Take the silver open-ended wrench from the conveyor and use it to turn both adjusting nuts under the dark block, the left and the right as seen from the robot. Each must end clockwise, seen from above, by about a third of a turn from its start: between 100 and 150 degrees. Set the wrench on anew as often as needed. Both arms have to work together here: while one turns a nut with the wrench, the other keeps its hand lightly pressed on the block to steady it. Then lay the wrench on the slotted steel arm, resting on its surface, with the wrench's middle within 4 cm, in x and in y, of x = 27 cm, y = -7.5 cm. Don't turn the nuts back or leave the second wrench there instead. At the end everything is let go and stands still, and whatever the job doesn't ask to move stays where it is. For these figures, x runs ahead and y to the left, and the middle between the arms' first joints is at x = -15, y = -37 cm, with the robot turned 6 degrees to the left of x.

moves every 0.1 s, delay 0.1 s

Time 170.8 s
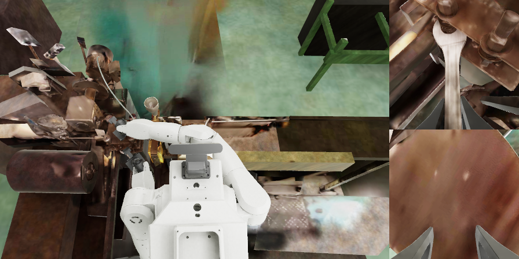C563 R388825408472592526566499575045e509770371 L396854375453574547572502569017e449827246

R501507499 L497499503
R501507499 L497499503
R501507499 L497499503
R501507499 L497499503
R501507499 L497499503
R501507499 L497498503
R501507499 L493498500497506502490
R501507499 L489498496493512505490
R501507499 L484498494494517505490
R501507499 L482497494496519505490
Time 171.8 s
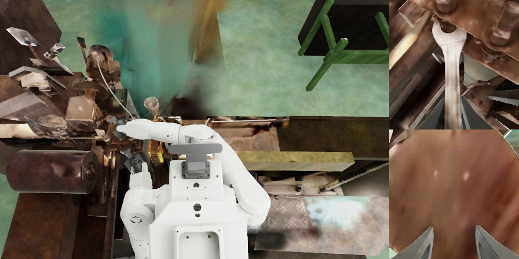C563 R388825408472592526566499575045e509770371 L394855374455576547579509561017e442826243

R501507499 L480496494498521504490
R501507499 L479496494499522503490e406462474
R501507499 L478495495500523503490e397451476
R501507499 L476495495500526502490e390439479
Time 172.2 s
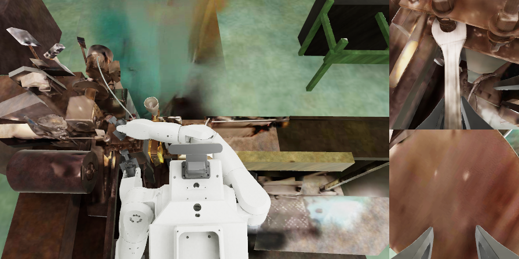C563 R388825408472592526566499575045e509770371 L390855370465577554590513541017e418817233

R501507499 L473495496500529502490e386428483
R501507499 L470495496500532502490e386419488
R501507499 L468494498500535502490e389414493
R501508499 L466494499500537502490e396412499
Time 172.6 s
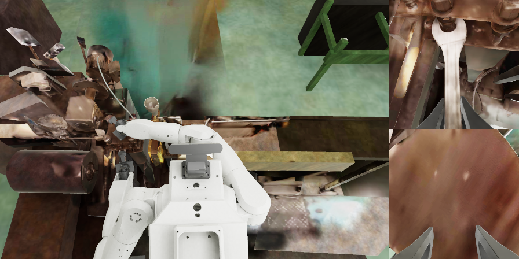C563 R388825408472592526566499575045e509770371 L386855369474577559596513525017e399806228

R501507499 L466493501501539502490e405415504
R501507499 L465493503501541503490e417422509
R501507499 L465493506501541503490e429432514
R501508499 L466493508501540503490e441443519
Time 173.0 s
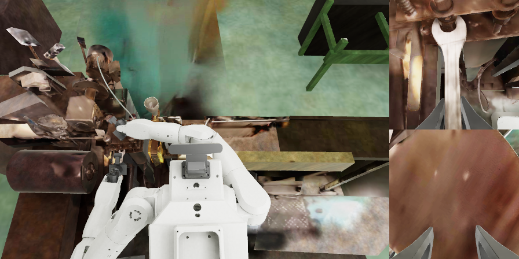C563 R388825408472592526566499575045e509770371 L379855367492576564599513498017e380790227

R501507499 L469493510500537503490e453457523
R501507499 L472493510500532503490e466471524
R501507499 L483493509501518502490
R501507499 L494494506502505501490
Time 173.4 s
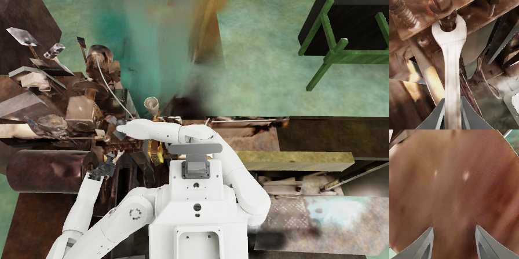C563 R388825408472592526566499575045e509770371 L368855369517577562589514457017e366777232

R501507499 L504497501501494495490
R501507499 L509498498500487490490
R501508499 L513499494500482490490e545542478
R501507499 L514500490501481494490e558548473
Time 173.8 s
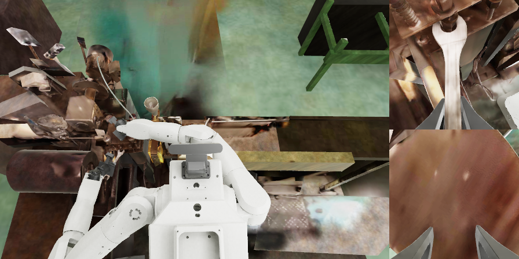C563 R388825408472592526566499575045e509770371 L370855368518576562593508464017e369780231

R501508499 L519499484501478496490e569549469
R501507499 L524499478501474497490e578547466
R501507499 L531498477500472498490e588547467
R501507499 L536498476500470498490e598547470
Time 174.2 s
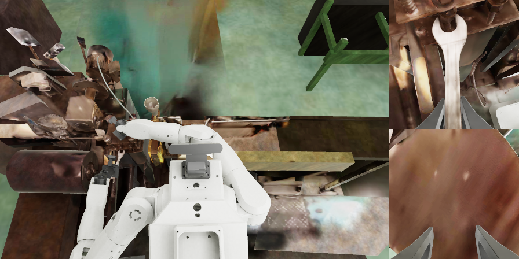C563 R388825408472592526566499575045e509770371 L375855364508575565598505482017e385792224

R501507499 L546498480500471498490e602546477
R501507499 L554498483501472498490e605544483
R501507499 L553497487501474498490e598538488
R501507499 L557495493501475498490e600537496
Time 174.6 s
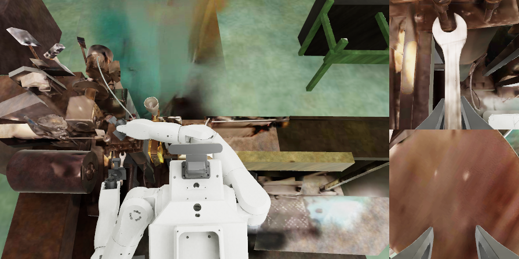C563 R388825408472592526566499575045e509770371 L383856360494575566600505503017e405802218

R501507499 L561495497501475498490e601535503
R501507499 L557494501501478498490e592530507
R501507499 L557494505501478498490e591528513
R501507499 L555494508501479498490e585524517
